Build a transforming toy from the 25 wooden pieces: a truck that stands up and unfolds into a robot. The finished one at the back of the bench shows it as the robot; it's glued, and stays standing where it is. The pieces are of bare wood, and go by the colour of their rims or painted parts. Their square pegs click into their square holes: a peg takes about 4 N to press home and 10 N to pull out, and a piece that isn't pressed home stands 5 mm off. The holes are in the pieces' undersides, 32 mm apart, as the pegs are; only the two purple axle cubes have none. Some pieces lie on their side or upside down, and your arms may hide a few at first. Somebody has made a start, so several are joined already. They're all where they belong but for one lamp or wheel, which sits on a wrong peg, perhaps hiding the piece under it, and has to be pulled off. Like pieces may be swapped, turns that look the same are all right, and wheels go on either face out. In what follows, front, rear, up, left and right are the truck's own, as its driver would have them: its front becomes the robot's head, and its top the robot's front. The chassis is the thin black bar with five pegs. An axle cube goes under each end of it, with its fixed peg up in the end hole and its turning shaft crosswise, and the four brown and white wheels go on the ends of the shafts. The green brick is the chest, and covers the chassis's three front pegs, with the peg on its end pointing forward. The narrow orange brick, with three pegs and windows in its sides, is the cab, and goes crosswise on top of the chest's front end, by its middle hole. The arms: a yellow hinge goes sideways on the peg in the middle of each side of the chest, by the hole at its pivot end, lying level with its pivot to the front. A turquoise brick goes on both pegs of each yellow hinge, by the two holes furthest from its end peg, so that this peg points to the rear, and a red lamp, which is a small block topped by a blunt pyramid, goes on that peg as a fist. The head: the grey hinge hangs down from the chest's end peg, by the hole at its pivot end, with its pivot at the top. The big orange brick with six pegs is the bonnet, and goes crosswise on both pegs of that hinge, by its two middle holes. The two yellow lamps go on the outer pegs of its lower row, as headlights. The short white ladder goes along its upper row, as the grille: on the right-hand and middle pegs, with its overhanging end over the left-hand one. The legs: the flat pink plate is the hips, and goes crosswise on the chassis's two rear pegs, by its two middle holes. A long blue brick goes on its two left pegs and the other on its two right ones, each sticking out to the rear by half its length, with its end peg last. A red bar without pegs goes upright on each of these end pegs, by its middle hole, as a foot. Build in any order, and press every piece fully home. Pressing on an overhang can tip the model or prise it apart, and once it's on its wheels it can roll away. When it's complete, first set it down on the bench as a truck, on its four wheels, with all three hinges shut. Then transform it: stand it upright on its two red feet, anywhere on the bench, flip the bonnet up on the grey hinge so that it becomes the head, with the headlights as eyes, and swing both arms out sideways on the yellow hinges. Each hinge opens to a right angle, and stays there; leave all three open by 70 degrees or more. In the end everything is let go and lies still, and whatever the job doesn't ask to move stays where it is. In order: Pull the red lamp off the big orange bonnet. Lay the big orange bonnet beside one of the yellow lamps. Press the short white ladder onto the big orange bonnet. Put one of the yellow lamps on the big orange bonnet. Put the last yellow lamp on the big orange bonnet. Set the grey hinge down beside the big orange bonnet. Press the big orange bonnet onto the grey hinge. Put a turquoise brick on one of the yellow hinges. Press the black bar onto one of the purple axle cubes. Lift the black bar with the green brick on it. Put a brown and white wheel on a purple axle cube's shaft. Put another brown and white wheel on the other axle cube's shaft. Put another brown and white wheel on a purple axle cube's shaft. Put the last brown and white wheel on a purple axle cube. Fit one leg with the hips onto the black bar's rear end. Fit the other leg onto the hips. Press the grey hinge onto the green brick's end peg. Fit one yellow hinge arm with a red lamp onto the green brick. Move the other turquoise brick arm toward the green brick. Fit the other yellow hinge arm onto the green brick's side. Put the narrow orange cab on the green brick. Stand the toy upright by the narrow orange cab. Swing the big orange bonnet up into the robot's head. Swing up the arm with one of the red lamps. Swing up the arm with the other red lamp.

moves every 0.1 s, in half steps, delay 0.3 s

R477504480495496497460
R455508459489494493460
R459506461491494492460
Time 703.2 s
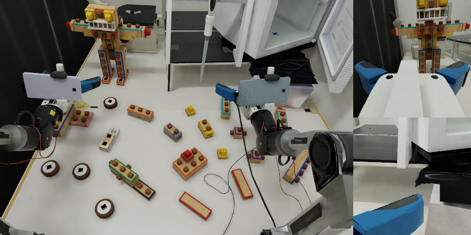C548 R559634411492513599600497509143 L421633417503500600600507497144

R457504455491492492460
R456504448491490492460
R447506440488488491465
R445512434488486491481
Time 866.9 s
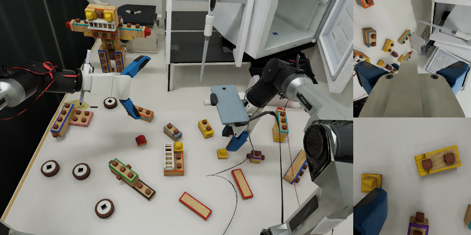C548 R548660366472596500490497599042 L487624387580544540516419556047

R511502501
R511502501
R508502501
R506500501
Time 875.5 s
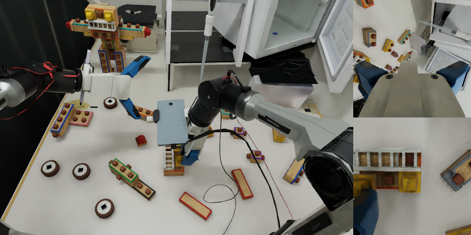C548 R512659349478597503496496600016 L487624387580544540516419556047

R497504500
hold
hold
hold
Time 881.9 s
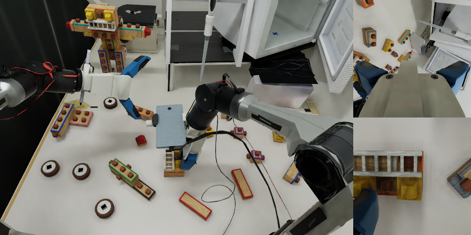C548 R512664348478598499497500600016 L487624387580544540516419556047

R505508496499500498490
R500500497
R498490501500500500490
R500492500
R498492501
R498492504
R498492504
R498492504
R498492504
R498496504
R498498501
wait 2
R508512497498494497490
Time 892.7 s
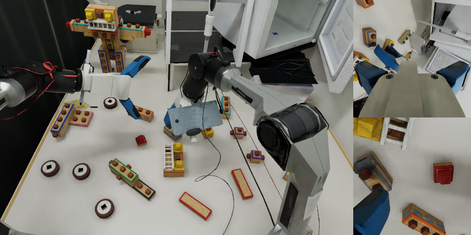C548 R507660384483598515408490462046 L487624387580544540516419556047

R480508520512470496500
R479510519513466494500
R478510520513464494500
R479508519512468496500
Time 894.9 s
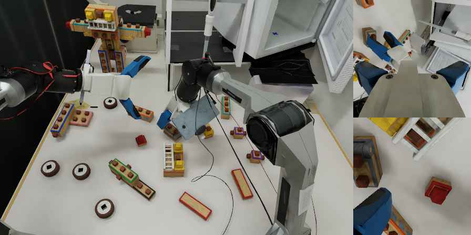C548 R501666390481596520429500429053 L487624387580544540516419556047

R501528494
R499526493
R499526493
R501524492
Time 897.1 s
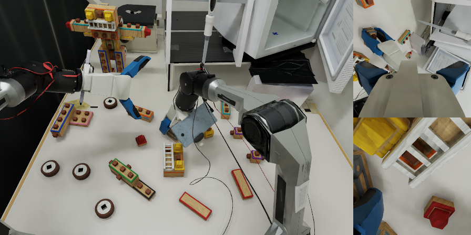C548 R501675390482597519430501429029 L487624387580544540516419556047

hold
R500474500
R503452500
R519444498499516496490
R535444493497532492490
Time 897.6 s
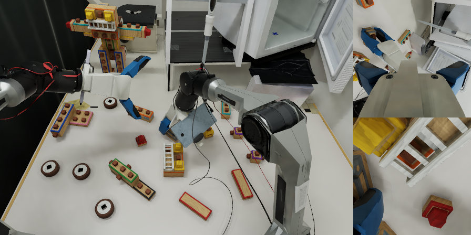C548 R500674390481596519430500429029 L487624387580544540516419556047

R548456493497544490490
R552466495499548488490
R553472494500548490490
R555476495500548490490
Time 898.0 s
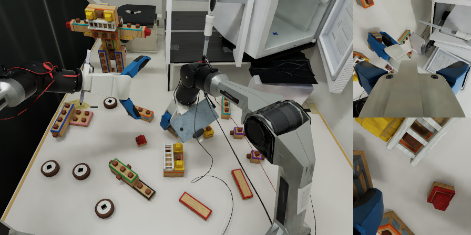C548 R502668390484597519423500436029 L487624387580544540516419556047

R553478494501548492490
R555482490501550492490
R556486484501550492490
R556488481501550492490
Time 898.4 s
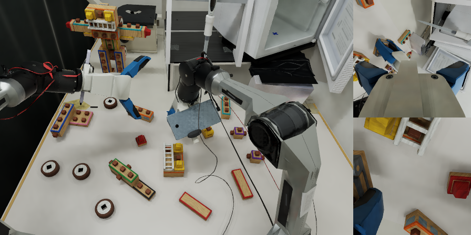C548 R509664389494598521409503458029 L487624387580544540516419556047

R554490478502548493490
R553492476503548495490
R551494475502550496490
R550496473503550498490
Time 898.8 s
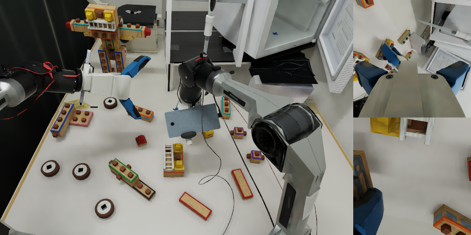C548 R516662387503597522401506484029 L487624387580544540516419556047

R549498469502550499490
R547500466502548499490
R546502464502548499490
R544504463503548500490
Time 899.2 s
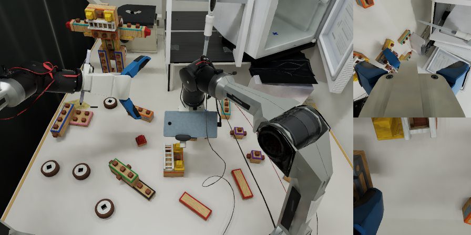C548 R523661383509597521401506512029 L487624387580544540516419556047

R543506461504550499490
R542506462504550499490
R540506463506548501490
R538506465507548502490
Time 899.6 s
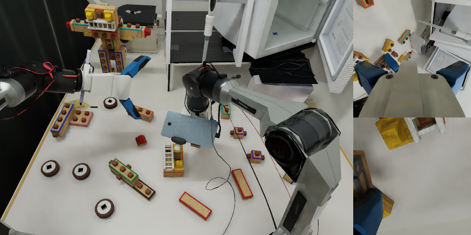C548 R529663376514597518408506538029 L487624387580544540516419556047

R537508466508548501490
R535508467508548501490
R535514467508548501490
R534516468508546501490
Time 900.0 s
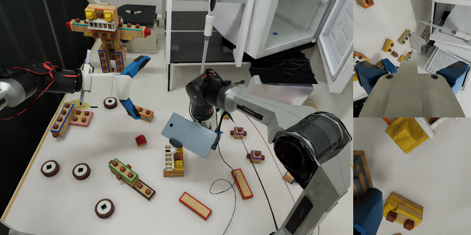C548 R534664369517597515422504562029 L487624387580544540516419556047

R527512479507532499490
R520516490506520498490
R515520496504512499490
R513522497504508499490
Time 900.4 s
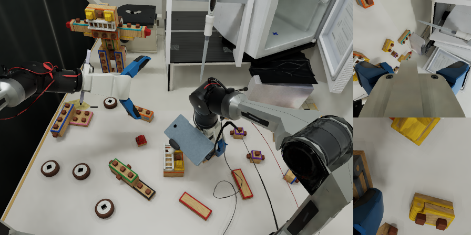C548 R539667362520597513441501580029 L487624387580544540516419556047

R513520497503506498490
R513516500502504496490
R511516501
R510518503
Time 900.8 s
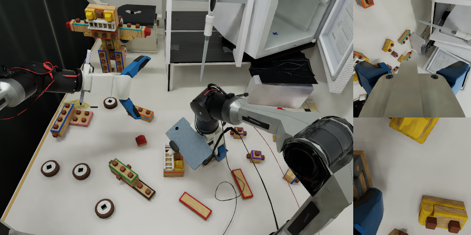C548 R540670361520597513447500585029 L487624387580544540516419556047

R511522501
R511520501
R513514500
R513508500
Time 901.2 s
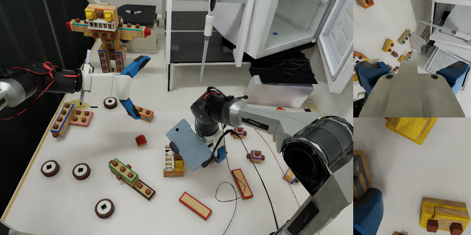C548 R540672361519597514448498585029 L487624387580544540516419556047

R513506500
R512506499
R512506499
R510506500
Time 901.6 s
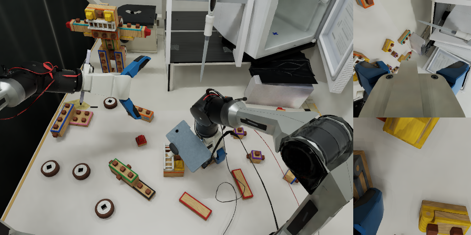C548 R540673361519597514448498585029 L487624387580544540516419556047

R507504499
R504502499
hold
hold
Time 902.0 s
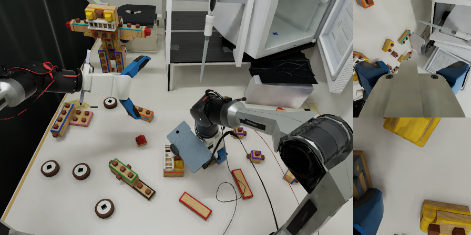C548 R541674361521597514448499585029 L487624387580544540516419556047

hold
R500500500500500500520
R500500500500500500520
R500500500500500500516
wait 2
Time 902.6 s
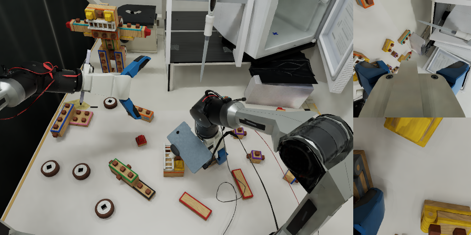C548 R541674361521597514448500585039 L487624387580544540516419556047

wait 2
R496476498
R495454497
R484432500503486500500
R474416503503472500500
R467422503503460500500
R467432503502456499500
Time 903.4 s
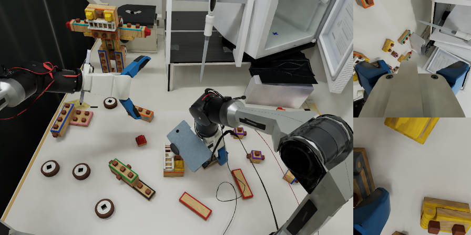C548 R541672361522597514447500585047 L487624387580544540516419556047

R466442502502454499500
R466446502503452498500
R460450501504452499500
R457452501504452499500
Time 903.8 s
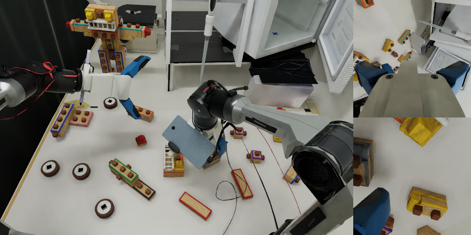C548 R537661363520596520431499572047 L487624387580544540516419556047

R449458497503452498500
R442462495502452499500
R429470487502452499500
R420476482501452502500
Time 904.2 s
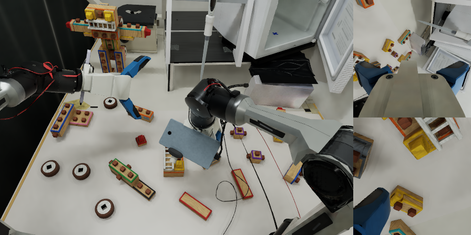C548 R531655364516595527414500551047 L487624387580544540516419556047

R413486474500456500500
R418494473498462501500
R426500474498468501500
R450500481497478502500
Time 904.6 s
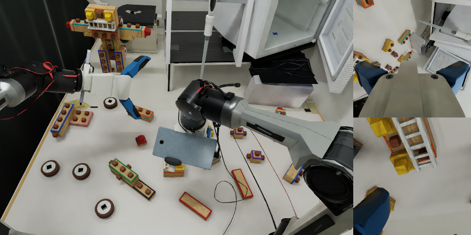C548 R520652362510595531403502526047 L487624387580544540516419556047

R456500483497482502500
R456498486500484503500
R457498488500486503500
R460496488501486504500
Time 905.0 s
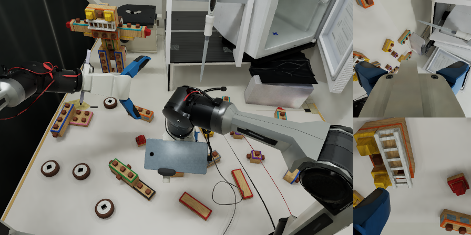C548 R511653358506595531401503510047 L487624387580544540516419556047

R464494493501488504500
R467494493499490506500
R468496495499490506500
R467496493499490506500
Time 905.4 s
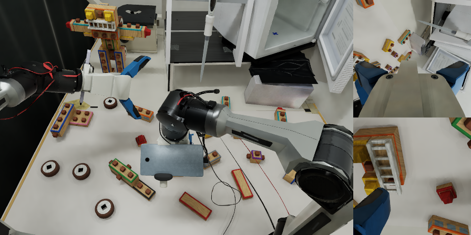C548 R507654356505595531400504503047 L487624387580544540516419556047

R467496493501490504500
R472494494501492504500
R478492497499496506500
R483492501499498506500
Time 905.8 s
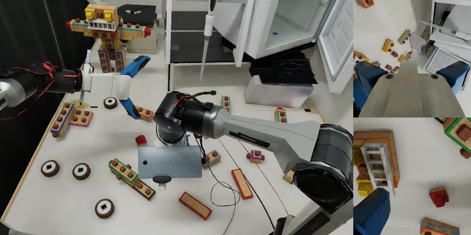C548 R505654355504595531400505499047 L487624387580544540516419556047

R484492502
R484492500
R484492500
R489494499
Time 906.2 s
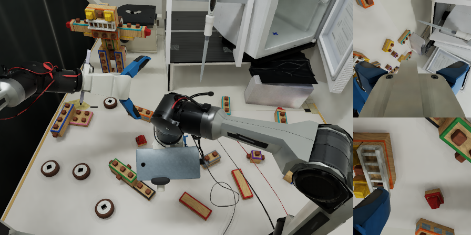C548 R503654354503595531400504497047 L487624387580544540516419556047

R494496499
R496498501
hold
hold
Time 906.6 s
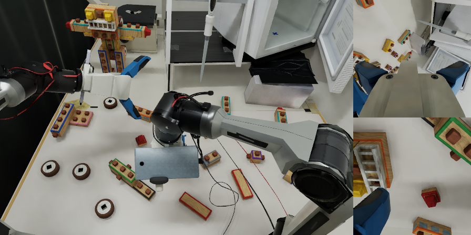C548 R502654354502595530400503496047 L487624387580544540516419556047

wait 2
R501520504498498501493
R501534507495498504493
R504540505495498504500
R508542504
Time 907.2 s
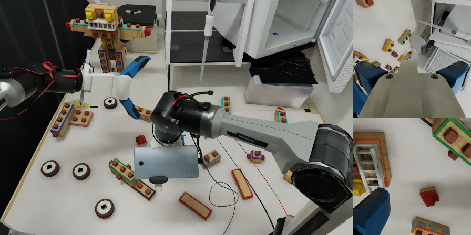C548 R501653354501595530400502496046 L487624387580544540516419556047

R508538501
R508534501496502498500
R508530501
R510526500
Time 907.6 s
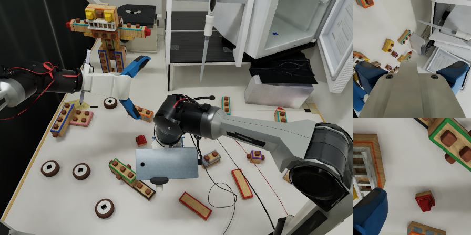C548 R500658355498596529400499495041 L487624387580544540516419556047

R510526500
R510526500
R510526500
R512520499
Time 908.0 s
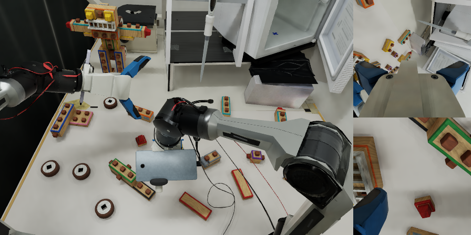C548 R500662356497596528400499495041 L487624387580544540516419556047

R510514497
R510510497
R512508499
R512508499
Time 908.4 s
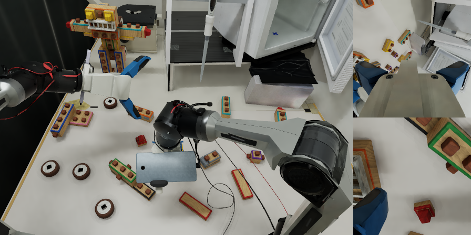C548 R500664356497596528400499495041 L487624387580544540516419556047

R512508499
R509506498
R507504499
R503502500
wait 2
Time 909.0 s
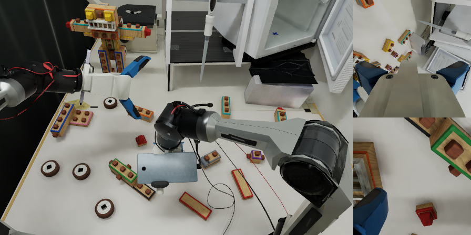C548 R501665356498596527400500495041 L487624387580544540516419556047

hold
R501500502500500500460
R501500502500500500460
R500500500500500500472
R500500500500500500472
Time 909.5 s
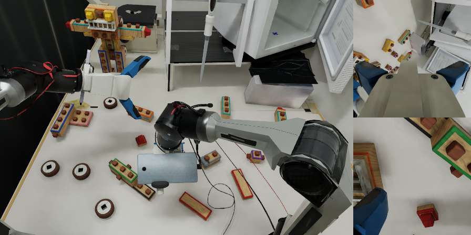C548 R501665355499596527400500495035 L487624387580544540516419556047

R500500500500500500472
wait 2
R501478502
R501454502
R527434512502492499490
R550418522500484497490
R567420526503476498490
R571428526503472498490
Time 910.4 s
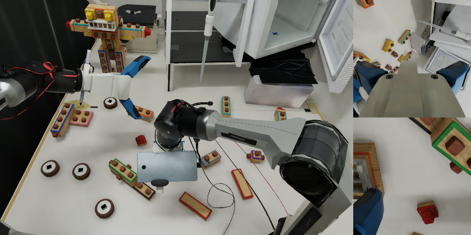C548 R501664356499596527400500496029 L487624387580544540516419556047

R560442519503474498490
R560452511503474498490
R557460504502474499490
R551464500502474499490
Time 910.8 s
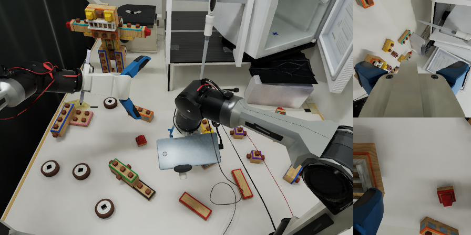C548 R513653361499596528401503485029 L487624387580544540516419556047

R533474497502482499490
R525480493501480502490
R522484493500478503490
R522484493500476503490
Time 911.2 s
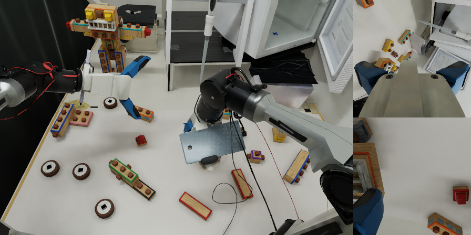C548 R522648364497596528404505473029 L487624387580544540516419556047

R517484492500480503490
R508484491500486503490
R500490490498486504490
R497498490498482507490
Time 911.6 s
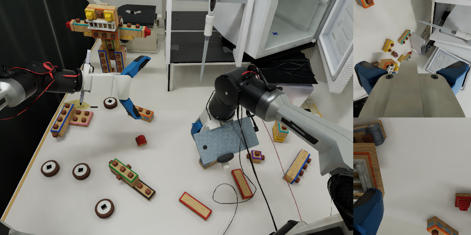C548 R526647364494596527407505464029 L487624387580544540516419556047

R496502488498480507490
R496502488496478508490
R492496493499482508490
R490490497501488507490
